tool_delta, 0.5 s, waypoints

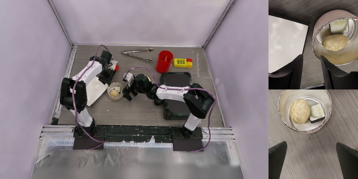R -33 880 458, -76 54 37, 45 1 89, 87. L -170 876 510, 9 97 20, 92 0 -40, 30. Camera 981, 1 88 47, 100 -1 0

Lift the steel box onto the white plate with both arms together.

R482494511503495497501 L500500500500500500501
